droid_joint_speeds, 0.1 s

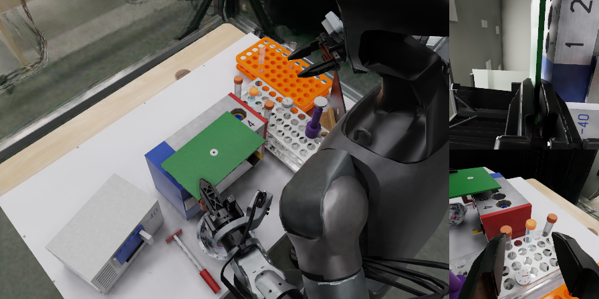R joints -19 -59 21 18 51 -22 64, 267 -163 189, 40 89 -24, 91 -41 -1, 45. L joints 33 26 -6 -22 74 -6 30, 194 158 162, 98 -21 0, 0 -2 -100, 4. Camera -75 345 773, 41 -36 -84, -66 -75 0

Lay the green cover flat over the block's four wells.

[0.00, 0.00, 0.00, 0.00, 0.00, 0.00, 0.00, 0.45, -0.05, -0.19, -0.19, -0.12, 0.25, 0.15, -0.25, 1.00]
